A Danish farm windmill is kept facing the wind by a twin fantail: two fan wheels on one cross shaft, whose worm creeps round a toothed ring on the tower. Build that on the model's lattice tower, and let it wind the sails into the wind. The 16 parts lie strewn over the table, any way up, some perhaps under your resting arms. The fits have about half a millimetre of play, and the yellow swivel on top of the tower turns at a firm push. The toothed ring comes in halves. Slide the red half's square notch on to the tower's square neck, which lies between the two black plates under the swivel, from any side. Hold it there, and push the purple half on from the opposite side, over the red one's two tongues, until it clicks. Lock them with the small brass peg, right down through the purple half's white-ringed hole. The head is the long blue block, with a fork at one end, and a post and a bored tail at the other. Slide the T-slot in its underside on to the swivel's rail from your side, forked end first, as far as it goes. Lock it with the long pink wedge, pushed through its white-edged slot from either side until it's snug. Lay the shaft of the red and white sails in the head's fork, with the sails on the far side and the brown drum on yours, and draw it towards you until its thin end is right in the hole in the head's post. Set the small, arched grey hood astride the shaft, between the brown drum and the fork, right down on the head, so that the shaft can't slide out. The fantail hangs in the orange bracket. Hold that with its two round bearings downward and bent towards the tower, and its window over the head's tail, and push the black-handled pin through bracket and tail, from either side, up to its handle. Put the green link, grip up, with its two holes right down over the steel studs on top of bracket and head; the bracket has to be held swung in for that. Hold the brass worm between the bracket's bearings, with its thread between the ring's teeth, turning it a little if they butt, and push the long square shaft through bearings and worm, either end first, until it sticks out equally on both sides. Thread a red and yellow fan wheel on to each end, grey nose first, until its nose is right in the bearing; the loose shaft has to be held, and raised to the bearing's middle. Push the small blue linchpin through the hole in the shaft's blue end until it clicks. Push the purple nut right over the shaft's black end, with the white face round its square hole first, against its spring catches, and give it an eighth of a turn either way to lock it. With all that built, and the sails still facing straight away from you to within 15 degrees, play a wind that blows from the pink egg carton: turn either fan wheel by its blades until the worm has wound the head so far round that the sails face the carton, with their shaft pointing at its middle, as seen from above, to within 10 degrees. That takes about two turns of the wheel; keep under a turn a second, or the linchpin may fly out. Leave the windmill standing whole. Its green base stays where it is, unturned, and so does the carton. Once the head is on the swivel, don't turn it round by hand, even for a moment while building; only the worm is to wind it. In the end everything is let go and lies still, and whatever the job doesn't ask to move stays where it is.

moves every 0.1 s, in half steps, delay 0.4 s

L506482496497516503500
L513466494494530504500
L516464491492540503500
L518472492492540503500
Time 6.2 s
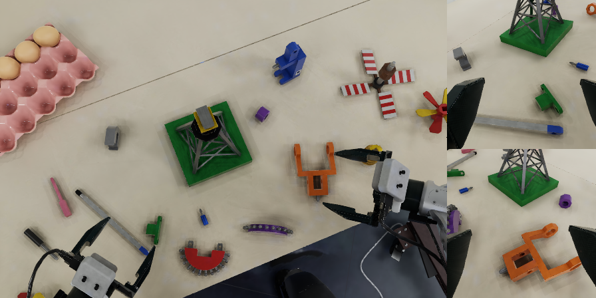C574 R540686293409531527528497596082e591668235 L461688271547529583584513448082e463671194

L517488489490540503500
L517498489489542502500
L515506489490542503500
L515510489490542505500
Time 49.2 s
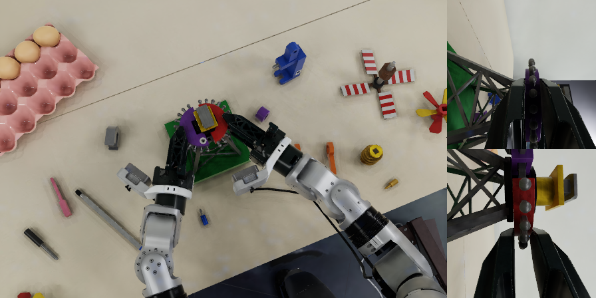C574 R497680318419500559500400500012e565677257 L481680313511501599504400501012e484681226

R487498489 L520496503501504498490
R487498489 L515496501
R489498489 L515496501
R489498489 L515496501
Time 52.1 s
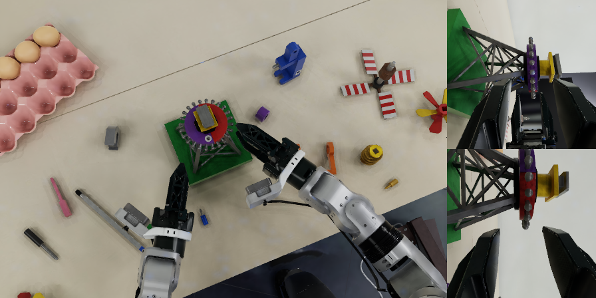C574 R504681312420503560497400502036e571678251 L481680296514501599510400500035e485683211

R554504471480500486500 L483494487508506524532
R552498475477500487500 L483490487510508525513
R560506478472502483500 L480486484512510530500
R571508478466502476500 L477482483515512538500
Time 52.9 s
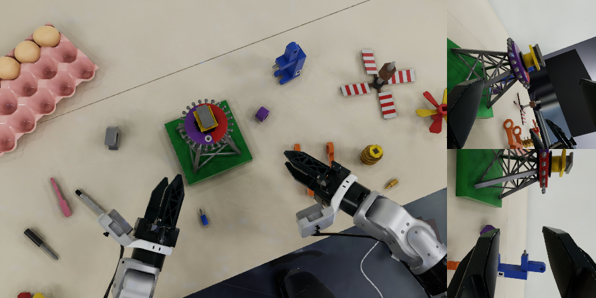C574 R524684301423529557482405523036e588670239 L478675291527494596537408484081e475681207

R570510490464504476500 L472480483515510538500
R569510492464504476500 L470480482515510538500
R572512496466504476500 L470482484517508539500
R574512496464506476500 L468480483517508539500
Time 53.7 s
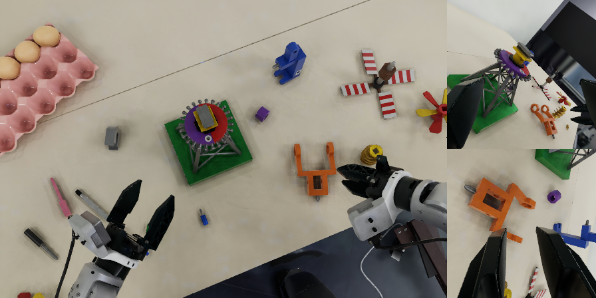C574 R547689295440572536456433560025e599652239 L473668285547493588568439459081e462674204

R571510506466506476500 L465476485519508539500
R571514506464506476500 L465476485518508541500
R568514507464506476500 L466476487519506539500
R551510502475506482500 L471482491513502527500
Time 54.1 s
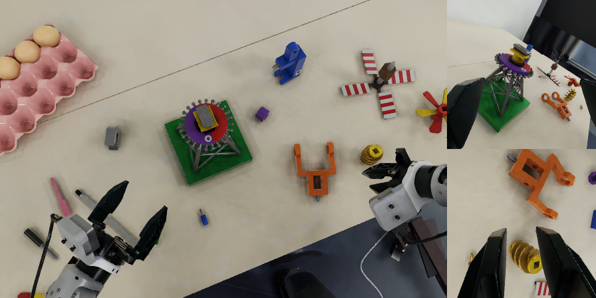C574 R559691294453586519447455572025e600646244 L470665282556496583575460447081e458670203

R546512503476508484500 L473482492510502523500
R542510508479506483500 L473482492510502523500
R542506514480506484500 L471482491512502524500
R540512502480506486500 L475484493510500519500
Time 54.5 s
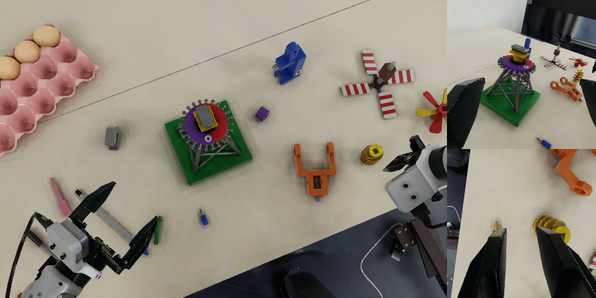C574 R568693295466594503443477579025e598642251 L467662280563501578577482438081e454666203

R534514500485506488500e490494520 L478488496506496511500
R525514501493506491500e492488514 L481490499504494506500
R520516499494504493500 L483490500503494503500
R514514503495504496500 L483492500503494503500
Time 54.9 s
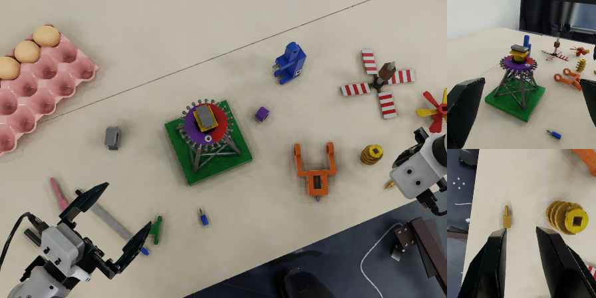C574 R573694297473596492442491581025e595643256 L465661279566505575575495434081e453664203

R514512508497504497500 L483492500503494503500
R518510505498506495500 L487496499
R516502504500506496500e499488504 L492498499
R514496503501504496500e501484503 L496500499
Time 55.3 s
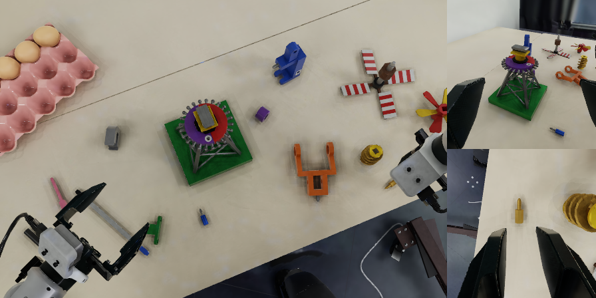C574 R575698297477596486442498581025e594644259 L464660278566505575575498434081e452664203

R509494504
R507496505
R509494505
R509494505
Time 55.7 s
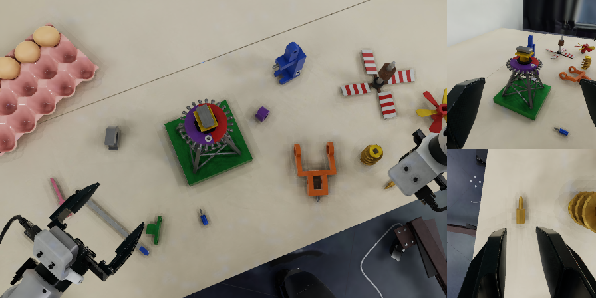C574 R576700297479597484442501581025e593645260 L463659278564505576576499436081e452664203

R505496504
R503496503
hold
hold
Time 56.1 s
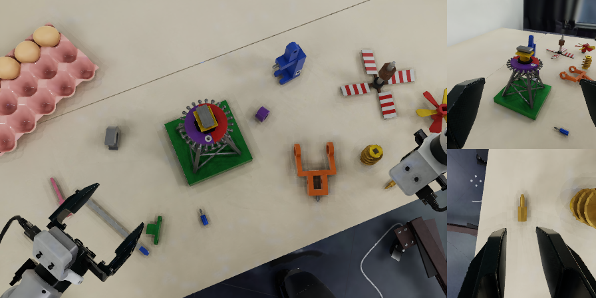C574 R577700297479597484443501582025e593644260 L462659278564505576577499436081e452663203

hold
hold
R496512499
R492522499500502500500
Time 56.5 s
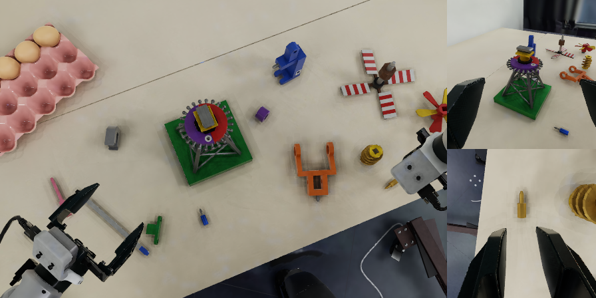C574 R577699297479597485443500582025e593644260 L462659278564505576577499436081e452663203

R493530497
R498526495497502497500
R498522495
R498520495
R497520497
R497518497
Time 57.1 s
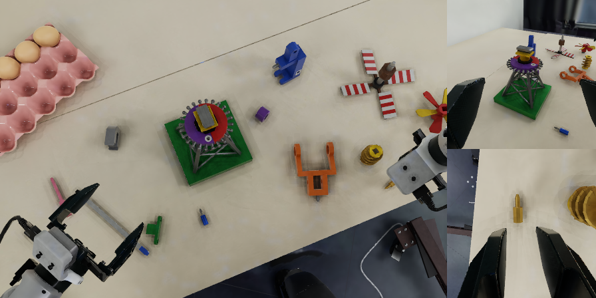C574 R576702297478597486444499583025e593645260 L462659278564505576577499436081e452663203

R500516496e499498504
R499514497e499496504
R500512496
R498508495
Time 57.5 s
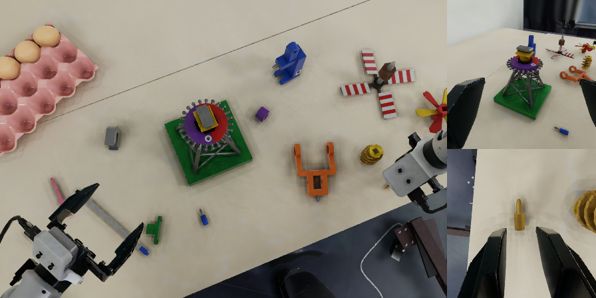C574 R575705297478597485445500583025e592646260 L462659278564505576577499436081e452663203

R497504497499500502476
R497504497499500502476
R499504497498500499489
R500504496498500499493
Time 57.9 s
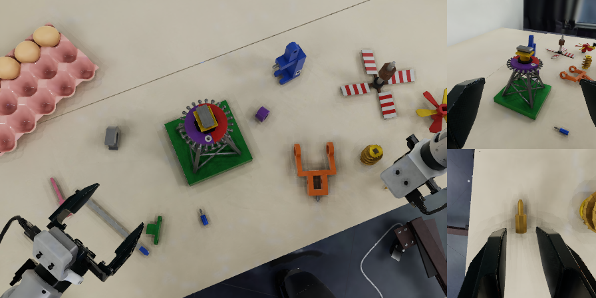C574 R575706297479597486445501583025e592646261 L462659278564505576577499436081e452663203

R500504496498500499493
R499502497498500499493
R501502498
R501502498
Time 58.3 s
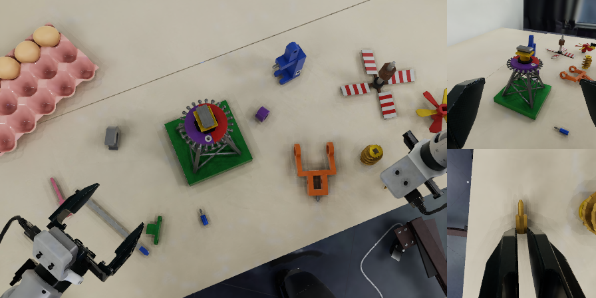C574 R575707297479597486445500583008e592646261 L462659278564505576577499436081e452663203

R499502497
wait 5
R499478497
R499452497
R471442504506496500493
R440446516513496501493
R425454516515494499493
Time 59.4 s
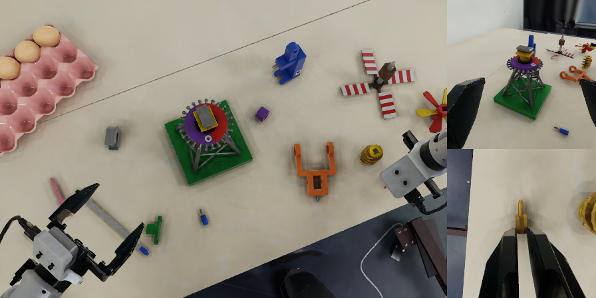C574 R575706297479597486445501584008e592646261 L462659278564505576577500436081e452663203

R420460519523492496493
R422466519528490494493
R433474519528488494493
R437476519533486493493
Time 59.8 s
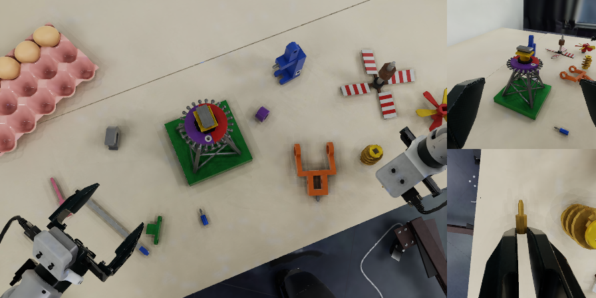C574 R570699296481597487444500583008e593641260 L462659278564505576577500436081e452663203

R436476516538482491493
R433474517542480490493
R435472518544478491493
R442472516542478490493
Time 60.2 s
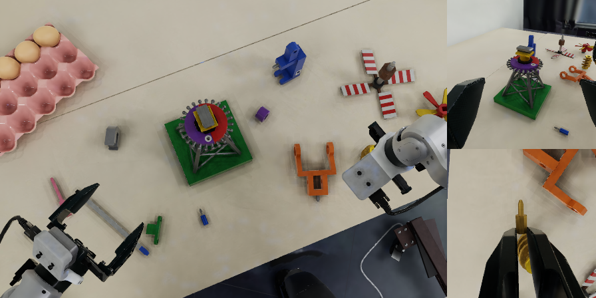C574 R557694298484599499439491578008e592641262 L462659278564505576577500436081e452663203

R446472518544478491493
R448472519544478491493
R448470519544478491493
R446466518544476491493e468502528
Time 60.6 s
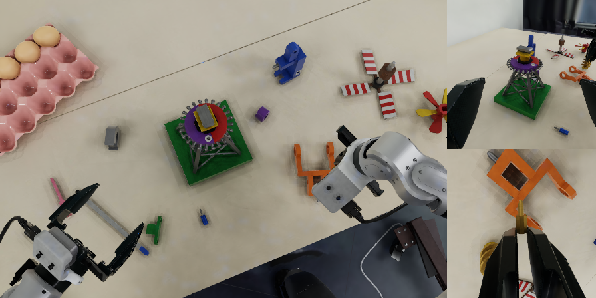C574 R545691300487597518429478566008e589643265 L462659278564505576577500436081e452663203

R448466519542476490493e465498530
R449468515540476490493
R449468515540476492493
R450462517541474492493
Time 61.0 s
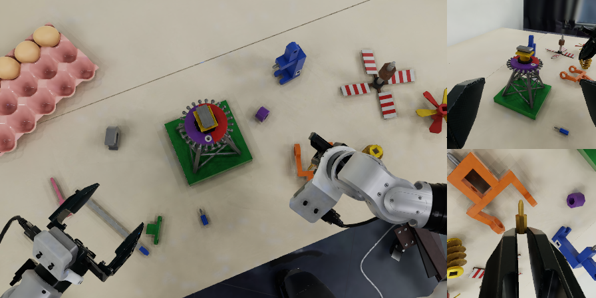C574 R534686303488590541418467547008e583647270 L462659278564505576577500436081e452663203

R450456519541474492493
R449456517541472492493
R450454519542472490493
R452452520540472490493e474476518
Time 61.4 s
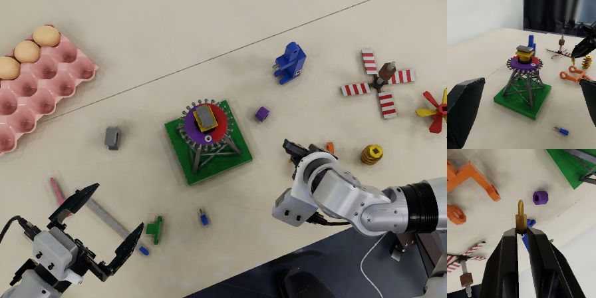C574 R526683304486582556411465530008e578647274 L462659278564505576577500436081e452663203

R452450520540472490493e474472518
R453456516538470491493
R452462514538470491493
R449458510538470491493
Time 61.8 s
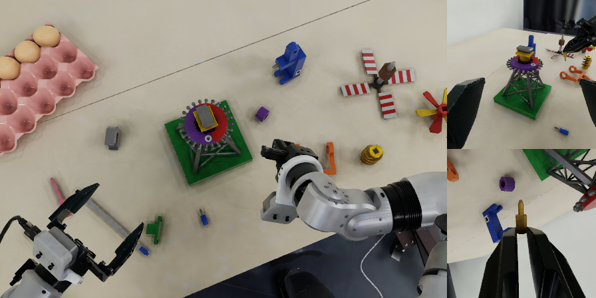C574 R518677307480569569406466507008e573647277 L462659278564505576577500436081e452663203

R447458510539470493493
R448460508539468493493
R448464506539468493493
R447472499539466493493
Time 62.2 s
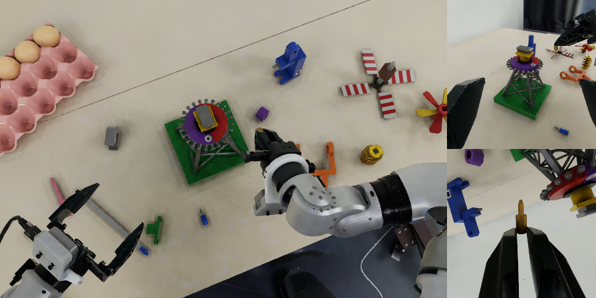C574 R510671309471556577405473484008e570644279 L462659278564505576577500436081e452663203

R446478495537466493493
R448488491534468494493
R454490491532472495493
R462492494527476497493
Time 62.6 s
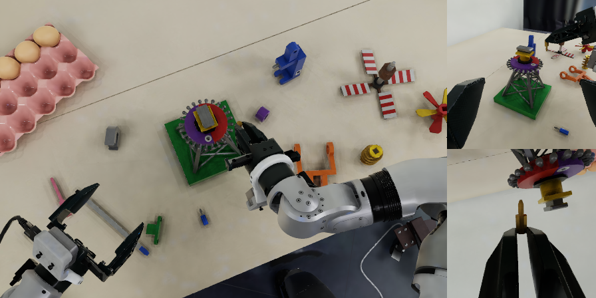C574 R501667310457541580410484460008e566643281 L462659278564505576577500436081e452663203

R475498497520484499493
R485502499513492501493
R489502500510496502493
R489500500509496504493
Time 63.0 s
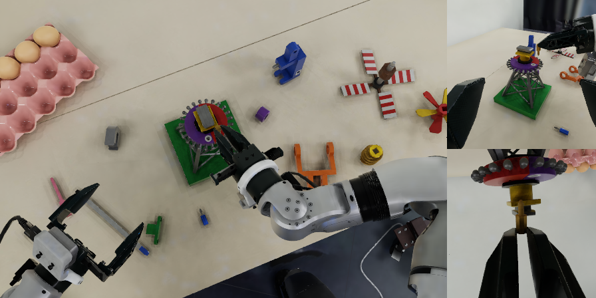C574 R494668308446532578417494445008e564644281 L462659278564505576577500436081e452663203

R489498500507496503493
R489498500507496503493
R489496500507496503493
R492494499506496502493
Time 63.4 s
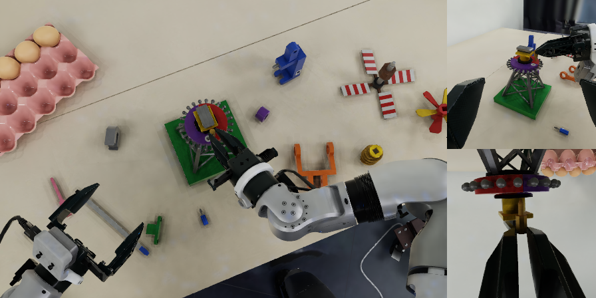C574 R493671308443530577419498441008e563646281 L462659278564505576577500436081e452663203

R494494498e494490504
R494494498e494490504
R496494499
R496494499
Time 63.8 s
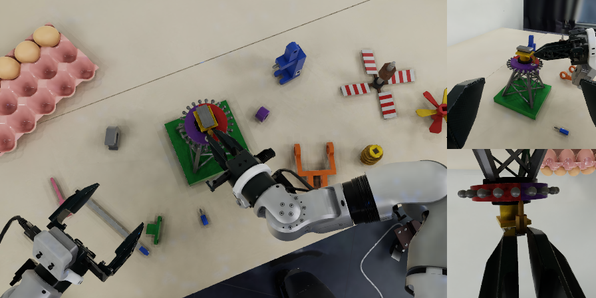C574 R492672308442527577420498440008e563648281 L462659278564505576577500436081e452663203

R496494499
R498494499
R498494499
R498494499
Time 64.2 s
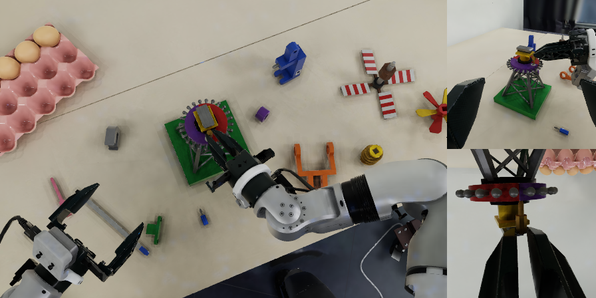C574 R492672308441527577420499440008e562647281 L462659278564505576577500436081e452663203

R498496499
R497496501
R499496502
hold
hold
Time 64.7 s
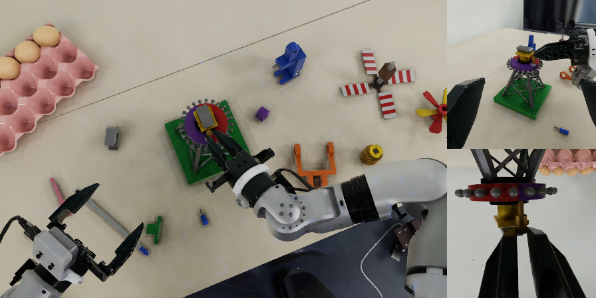C574 R491672308441527576421499439008e562647281 L462659278564505576577500436081e452663203

hold
hold
R500500500
hold
R500502500
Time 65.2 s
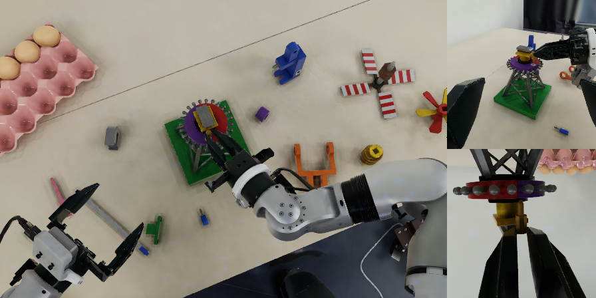C574 R491672308441526576421499439008e562647281 L462659278564505576577500436081e452663203

R498502499
R498502499
R498504499
R498504499
Re492490503
R498506499e492490503
R501510498
R503514499
R502510501
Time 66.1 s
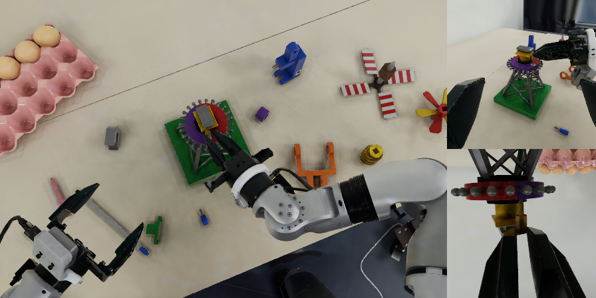C574 R491672308441526576421499439008e562647281 L462659278564505576577500436081e452663203

R502512501
R500512500
R501514498
R501516498
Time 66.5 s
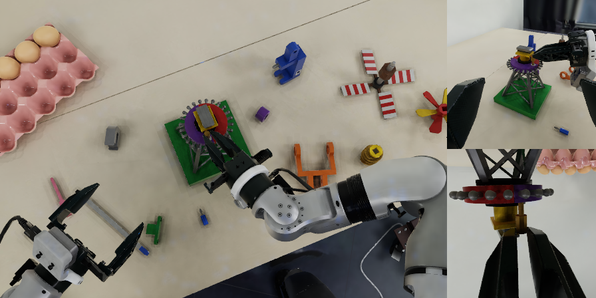C574 R491673308441526576421499439008e561646282 L462659278564505576577500436081e452663203

R500500500500500500493
R500500500
hold
hold
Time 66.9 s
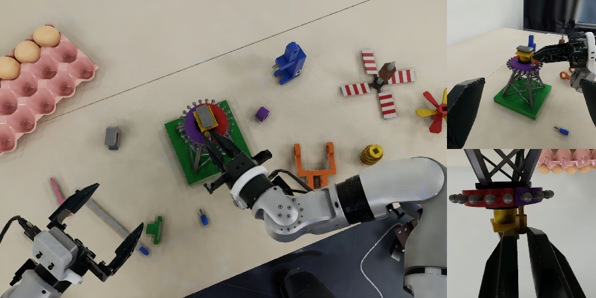C574 R491673307441525576421498439008e560646281 L462659278564505576577500436081e452663203

R502500501
R502498501
R501496503501502498493
R501494503501504496493
R500494500
R500496500
hold
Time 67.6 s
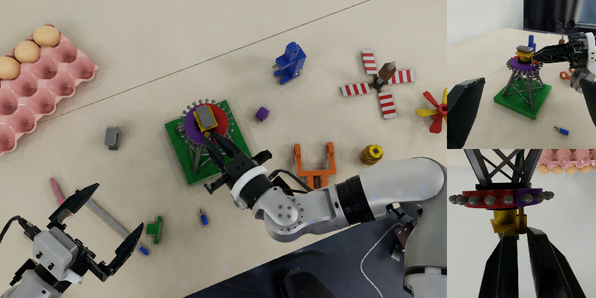C574 R491673307441525576421499439008e560646281 L462659278564505576577500436081e452663203

hold
hold
R498500499497498501493
R499502497
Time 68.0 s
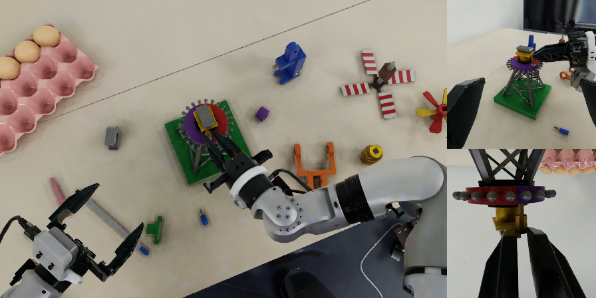C574 R491673308442525577420500440008e560646282 L462659278564505576577500436081e452663203

R499504497497496501493
R501506498496496500493
R500508500
R500512500
R500512500
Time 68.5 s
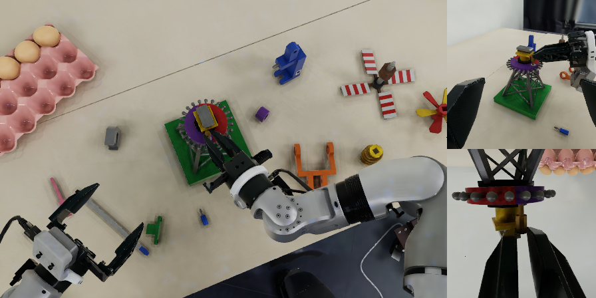C574 R491673308442526577420500440009e560646282 L462659278564505576577500436081e452663203

R502512501e493496502
R502512501e493492502
R503514499
R503516499497500497493
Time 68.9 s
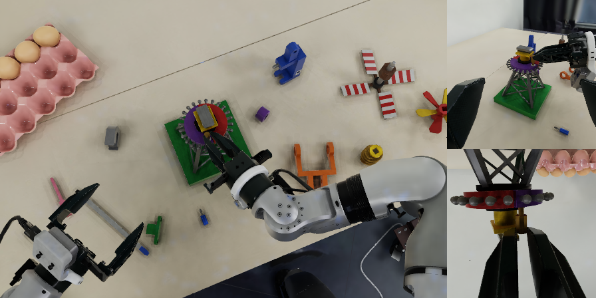C574 R491674308441527576421499439008e560646282 L462659278564505576577500436081e452663203

R503518497498498495493
R503512499
R503508499
R503508499
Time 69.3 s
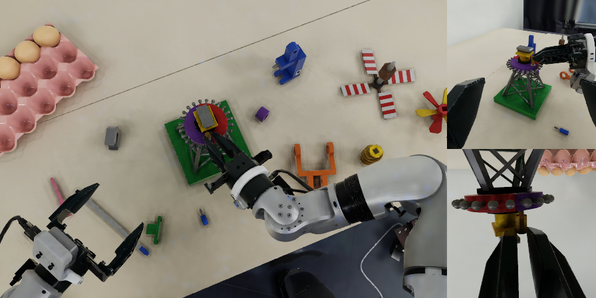C574 R491674308441526576421498439008e560645282 L462659278564505576577500436081e452663203

R503508499
R503508499
R502508501
R502508501
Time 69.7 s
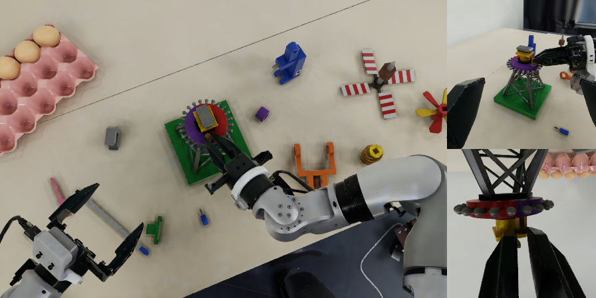C574 R491675307441527576421498439008e560645282 L462659278564505576577500436081e452663203

R503506499
R503506499
R503506499
R500502500
R498498499500500500493
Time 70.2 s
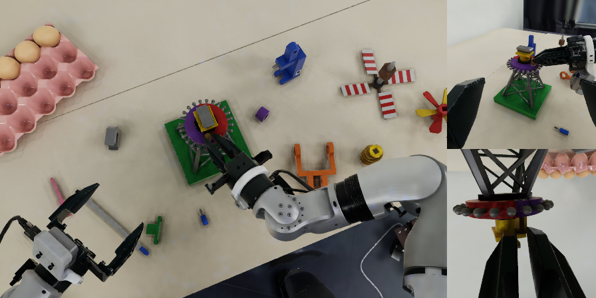C574 R491675308440527575421498438008e560645282 L462659278564505576577500436081e452663203

R498498499499500502519
R498496499499500502519
R498494499499500502514
R495486502
R495486502
R495484502502500507500
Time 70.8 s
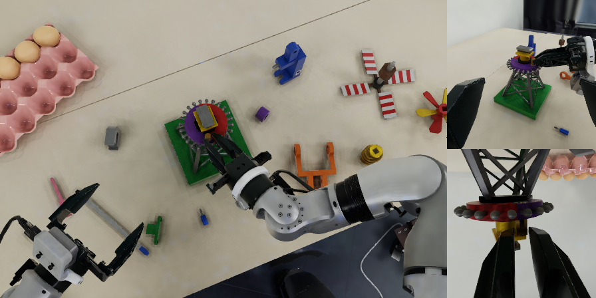C574 R491676307440528575422499438018e560645282 L462659278564505576577500436081e452663203

R496486500502500505500
R511480483500500506500
R530476462
R531464475494510515500
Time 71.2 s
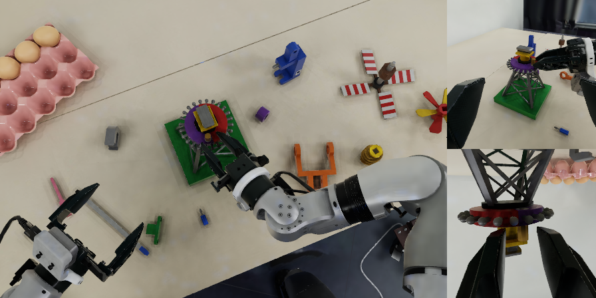C574 R491677307441529575421499438026e560645282 L462659278564505576577500436081e452663203

R523458496486518525500
R516458521482524531506
R515462534479526533506
R517472541478526535500
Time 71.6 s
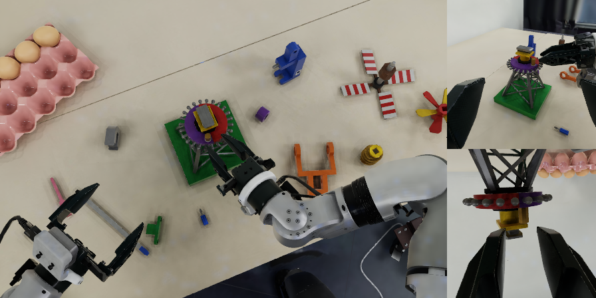C574 R494673305441527576421496439026e562644282 L462659278564505576577500436081e452663203

R520476544478528535500
R525478546478526535500
R525478546478526535500
R526482544478524535500
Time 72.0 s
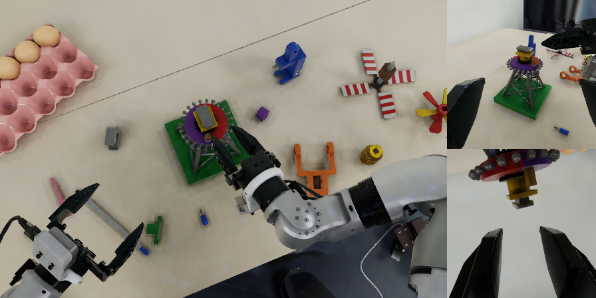C574 R497666307447525581416477451031e564643281 L462659278564505576577500436081e452663203

R526484544478526535500
R529486543478524535500
R530486544479524537500
R530488544478524536500
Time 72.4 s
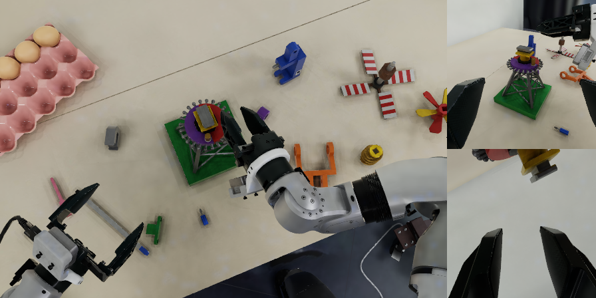C574 R501662315454526585417454469032e565644281 L462659278564505576577500436081e452663203

R530488544478526536500
R530490544478526535500
R531494542480524535500
R531496537479524537500
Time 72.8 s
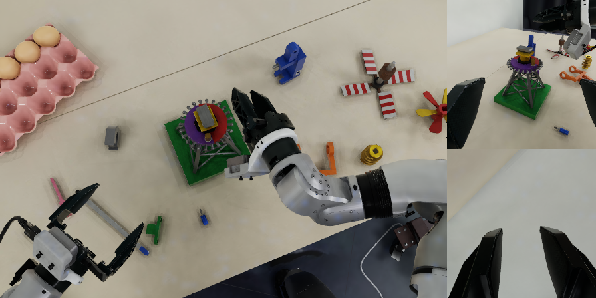C574 R505660322461528587425435487032e566645280 L462659278564505576577500436081e452663203

R531498536478524536500
R530500535478524536500
R530504533478524535500
R531508531480524535500
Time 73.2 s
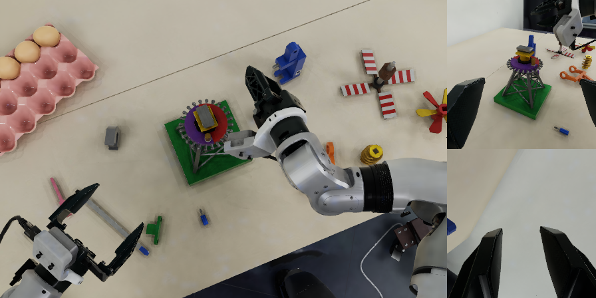C574 R510659329468533589442419509032e567647280 L462659278564505576577500436081e452663203

R532508529479524537500
R530512527478524536500
R530512527478524536500
R531516525478524535500
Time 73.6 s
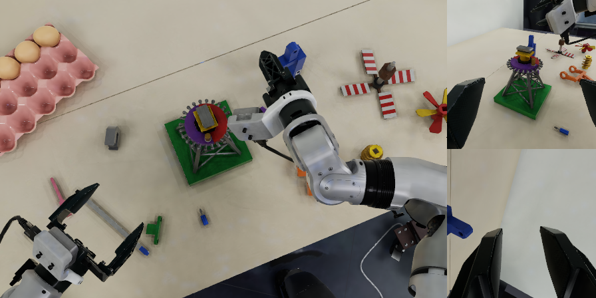C574 R514659334472538588460412526032e566649279 L462659278564505576577500436081e452663203

R530520522480524535500
R529522520480522535500
R530522518480522535500
R530522518478522535500
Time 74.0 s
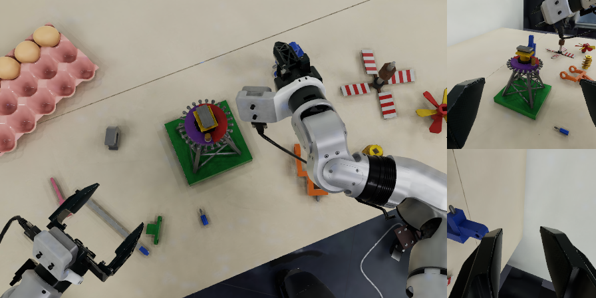C574 R519662338476546586487411544032e565653278 L462659278564505576577500436081e452663203

R528524515478524535500
R528528515478524535500
R529530513478522535500
R527530513478522535500
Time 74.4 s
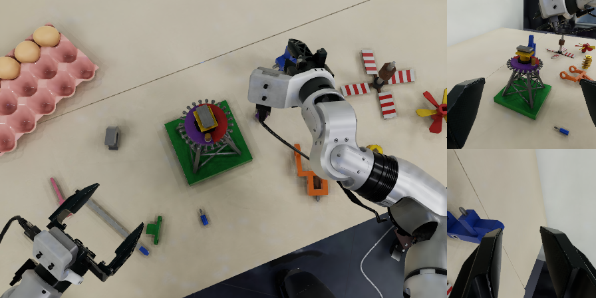C574 R523666341477551583509416554032e564656277 L462659278564505576577500436081e452663203

R524528511478522535500
R522528509478522535500
R523530507478522535500
R522530504477520532500
